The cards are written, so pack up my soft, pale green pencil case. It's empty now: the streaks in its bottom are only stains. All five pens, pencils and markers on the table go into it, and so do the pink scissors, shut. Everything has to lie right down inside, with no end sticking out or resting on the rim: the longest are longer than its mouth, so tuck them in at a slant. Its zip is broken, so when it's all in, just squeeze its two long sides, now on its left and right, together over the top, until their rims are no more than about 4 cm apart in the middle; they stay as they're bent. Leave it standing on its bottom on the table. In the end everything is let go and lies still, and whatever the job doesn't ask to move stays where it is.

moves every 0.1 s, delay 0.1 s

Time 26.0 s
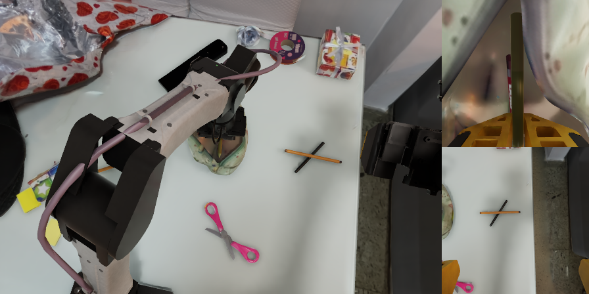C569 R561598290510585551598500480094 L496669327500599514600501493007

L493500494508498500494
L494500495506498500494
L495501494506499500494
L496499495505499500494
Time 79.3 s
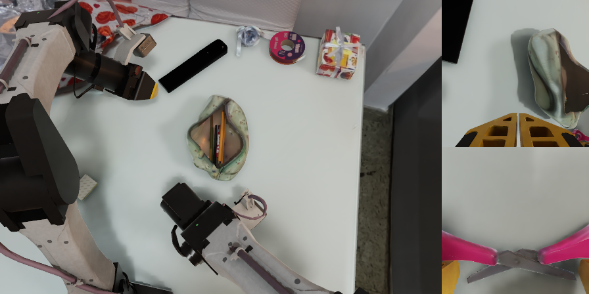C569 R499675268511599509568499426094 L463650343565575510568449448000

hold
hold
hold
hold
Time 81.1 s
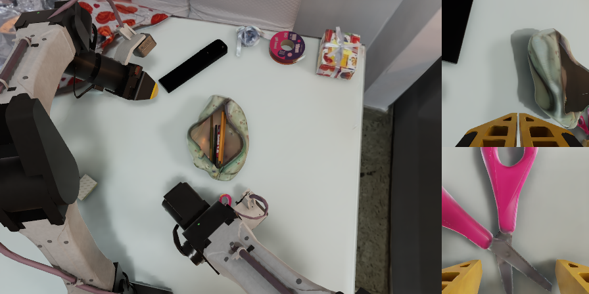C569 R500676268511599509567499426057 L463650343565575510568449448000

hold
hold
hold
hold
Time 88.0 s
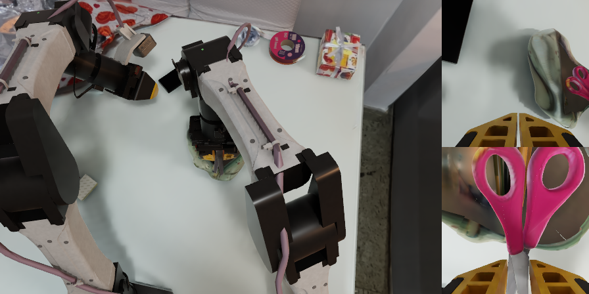C569 R496657308502597477600499503016 L463650343565575510568449448000

R504520519505497499490
R506512513503497498490
R506510515505497498490
R504508519507497498490
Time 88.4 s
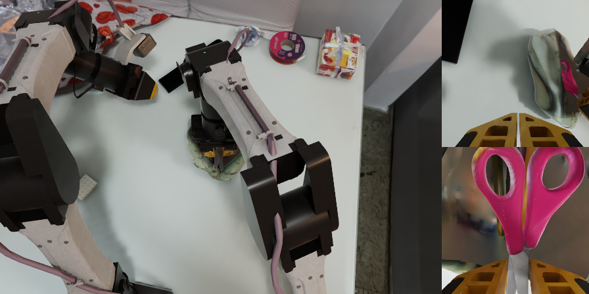C569 R496663312501598480600500505016 L463650343565575510568449448000

R504506516506498498490
R506504512509498498490
R507503512513498498490
R505504503514498498490
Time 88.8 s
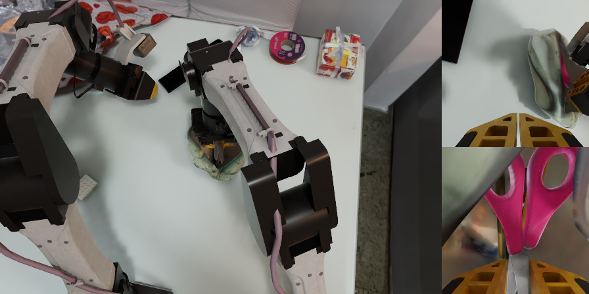C569 R496666319500599489600500507016 L463650343565575510568449448000

R503496496514499498490
R500491495514499499490
R499491495513499499490
R498493493509499498490
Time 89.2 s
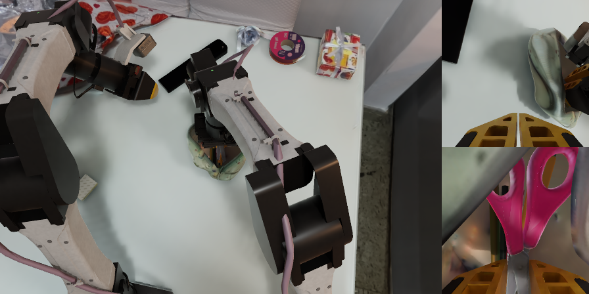C569 R497669321500600503600500508016 L463650343565575510568449448000

R499495493504500499490
R501497497500500500490
R501496498
R500496499501500501514
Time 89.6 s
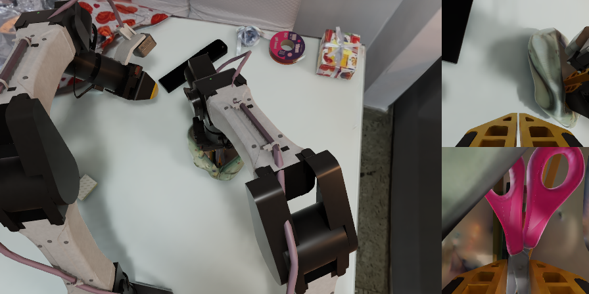C569 R496670320500600505600500509016 L463650343565575510568449448000

R499495499502500501507
R499495498
R500495498
R499496498
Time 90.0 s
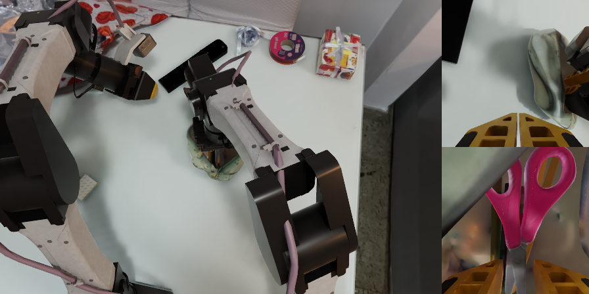C569 R496670320500600505600500509023 L463650343565575510568449448000

R500496498
R500496498
R500496498
R500496499
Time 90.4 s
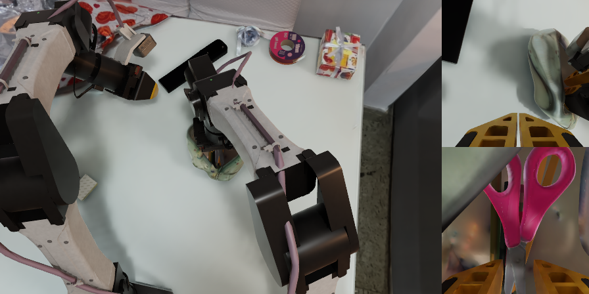C569 R496670319500600506600500509023 L463650343565575510568449448000

R500498500
hold
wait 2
R500496499506506499500
R500491498513511498500
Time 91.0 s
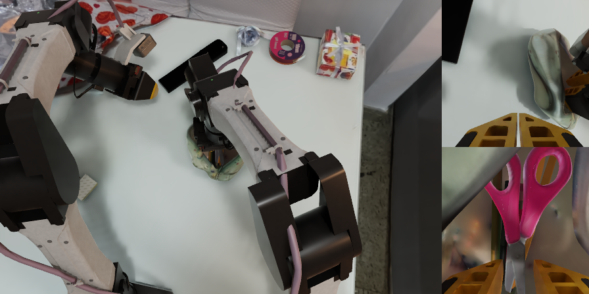C569 R496669320499600507600500508023 L463650343565575510568449448000

R503483498515517497500
R504479499515519497500
R505465503508516499500
R506454504500511501500
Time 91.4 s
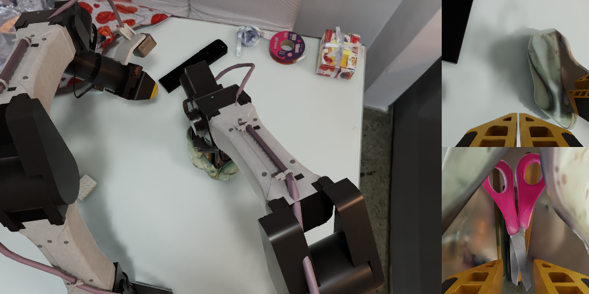C569 R496662319501597523600500493023 L463650343565575510568449448000

R508445505498509505500
R507441509502508511500
R519463502503512518489
R525484496503515525489
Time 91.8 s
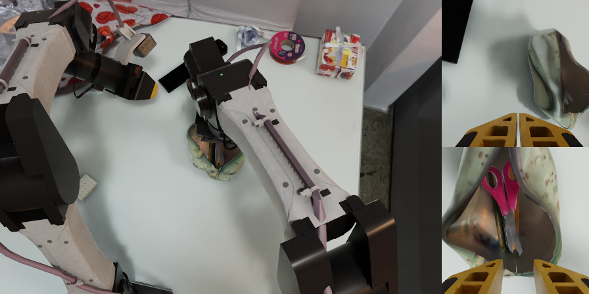C569 R500649318498598519599505486020 L463650343565575510568449448000

R529499488500517528490
R528507483497516530495
R521510483500509532493 L510499488499504495500
R517510483504503533500 L519499476499507490500
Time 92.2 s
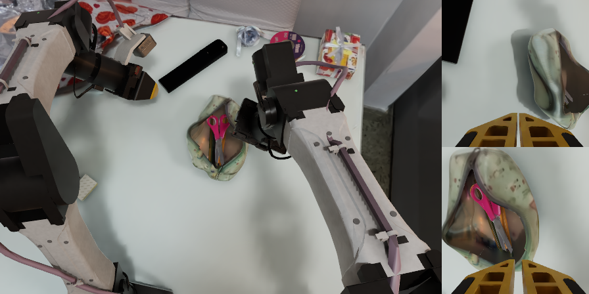C569 R512647316477593528589531468002 L463650343565575510568448448000

R511511482507498531500 L527502467498509487500
R506512483508493530500 L531502466499511486500
R500510488506492525500 L524504476499509489500
R497508493504492521500 L516508486498507493500
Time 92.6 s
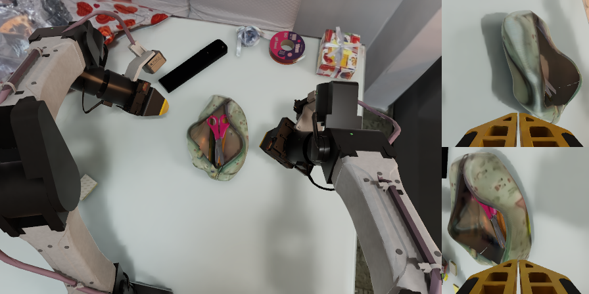C569 R520652312453580537574558467000 L470653334572569501558439446000

R494502497503493514500 L509505493499504496500
R494503498501494509500 L506505495499502497500
R494505498499496505500 L505505495498502497500
R496507499498497504500 L504505495498501497500
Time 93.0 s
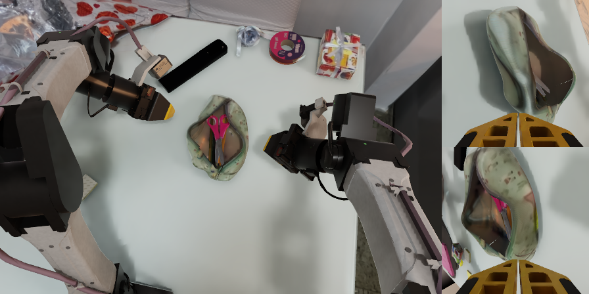C569 R520651311442572538568569474000 L472653332574567499555438444000

R498508499498498503500 L504504497499501498500
R498508500498498502500 L504505496498501498500
R499507500 L503504497
R499505500 L502503498
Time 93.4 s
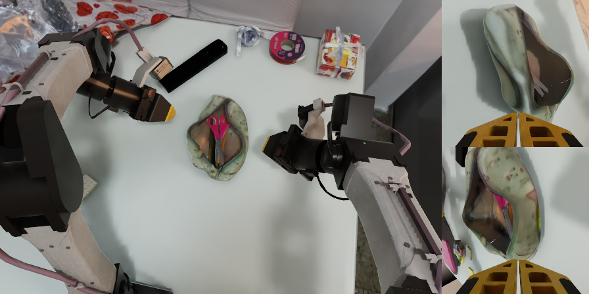C569 R519652311440571537567570474000 L473653331575566498554437444000

L501503499
L500504499
L500503499
L500502499
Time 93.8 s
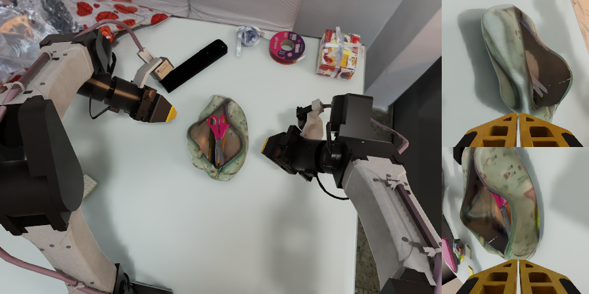C569 R519653311439571536566570474000 L473654331576565498553437444000

hold
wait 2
R499509502500501502500 L502513501500501498500
R497518503500501505500 L504525502500502496500
R495528500499501506500 L508531500499503494500
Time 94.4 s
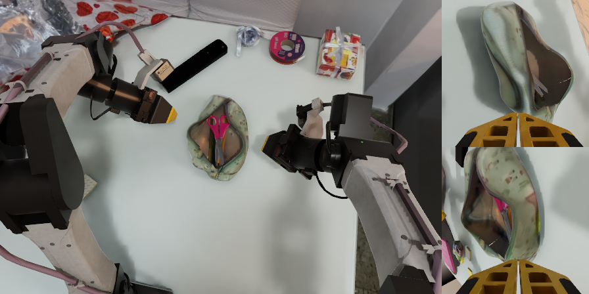C569 R519654313439569538566571477000 L474657331577564496552435444000

R493531497497501507500 L512529499499503494500
R486524497498500507500 L516511500501502495500
R480518498498498506500 L518496502503500497500
R481512500497500503500 L519490502503499498500
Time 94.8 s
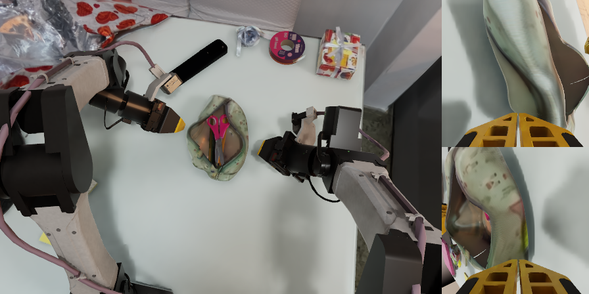C569 R517663314436566539563575478000 L477665330579561492547432444000

R482510501496501500500 L519489501
R484502507498502500500 L518486501502498500500
R487497512499502499500 L517483503503497500500
R490496511 L512483503503497499500
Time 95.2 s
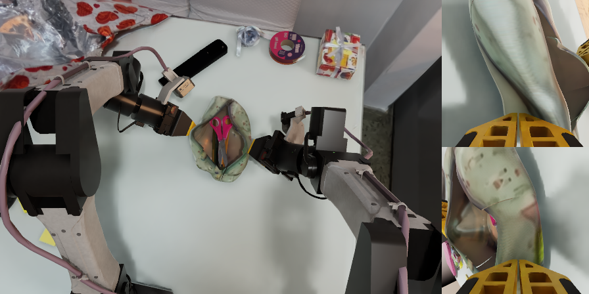C569 R512665315434565539562576478000 L484667329579560492546431444000

R489495512 L513483502502497499500
R488494513 L514484502502498499500
R489495511 L513484502503498499500
R491496508 L511486501502499499500
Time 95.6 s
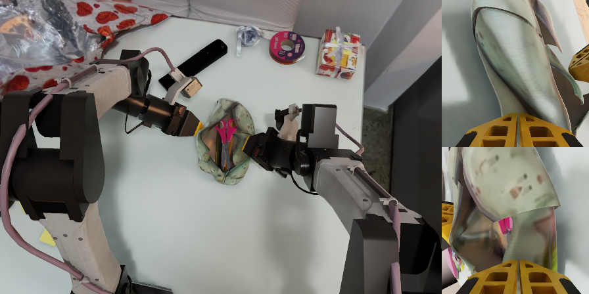C569 R509665317434565538562575477000 L487667328579560492547431444000

R492498506 L510488500
R492499504500500500500 L511490499501500499500
R492501502 L511491498
R491502500 L510492497500500499500
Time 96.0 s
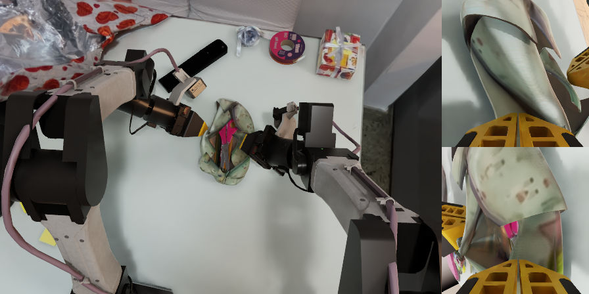C569 R508664318435565539561576477000 L489667328579561492547431445000

R491503499499499501500 L510492497
R491504497 L508491498
R493505496497499501500 L506491500
R493506495496499501500 L504491501
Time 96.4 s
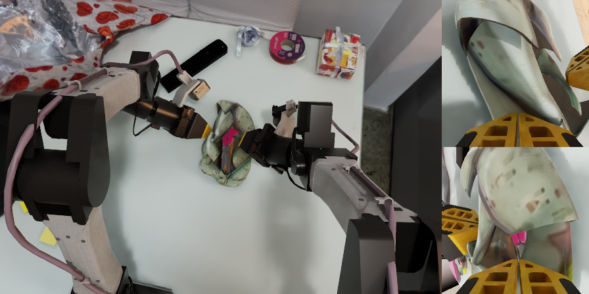C569 R508663319434564541561576479000 L491667327579560491547430446000

R493505495496499500500 L504491501
R493505496497500500500 L503491502
R494505496497500500500 L503490502
R495505496 L503491501
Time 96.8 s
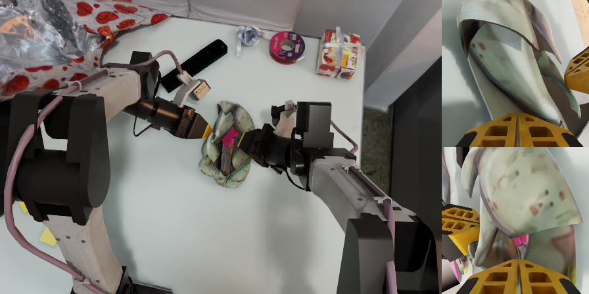C569 R507663319434563540560577478000 L492667327580560491547430446000

R498505496 L502492501
R500505497 L500495502
R501505498 L499497502
R502504498 L498499502
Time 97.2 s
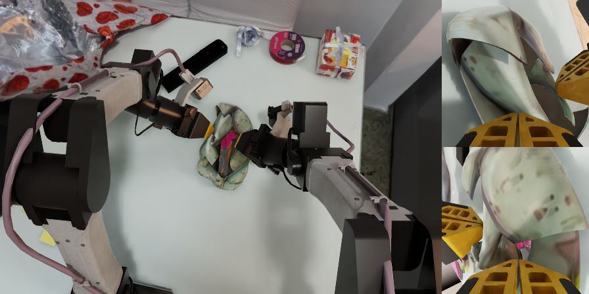C569 R506664318433563539560577478000 L493666327580560491546430445000

R502504498 L498499502
R502504498 L498499502
R502504498 L498499502
R502504498 L499499502
R502504498 L499499502
R501503498 L499499501
R501503498
R501503498 L501500499
R501503498 L503501496
R501503498 L504502495
R501503498 L505503493
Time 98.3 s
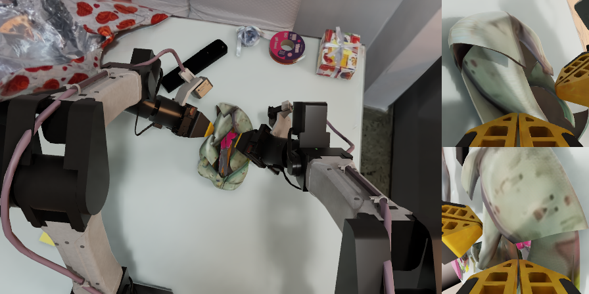C569 R506664318433563539560577478000 L493665327580560493546431444000

R501503498 L507503492
R501503498 L508503491
R501503498 L507502492
R501503498 L506503492497501500500
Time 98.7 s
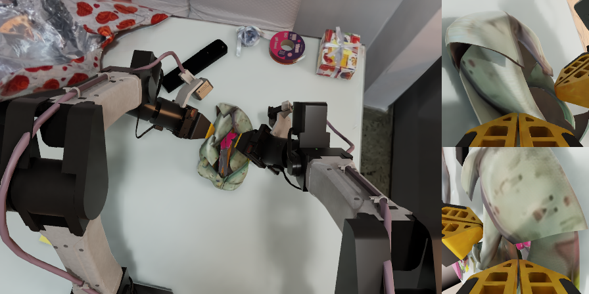C569 R506664318433563539560577478000 L493665327580560494547432444000

R501503498 L505503493
R501503499 L505503493
R501503499 L505503493
R501503499 L505503493
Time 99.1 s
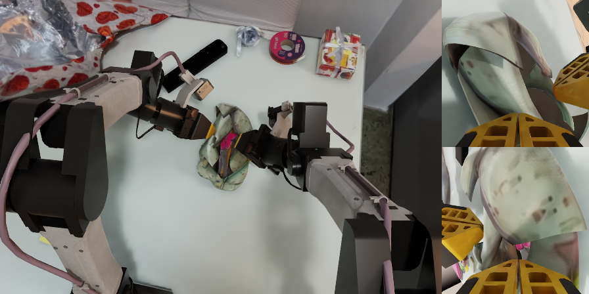C569 R506664318433564539560577478000 L494665326580560494547431445000

R501502499 L504503494
R501502499 L503502497
L501502498
L501501499
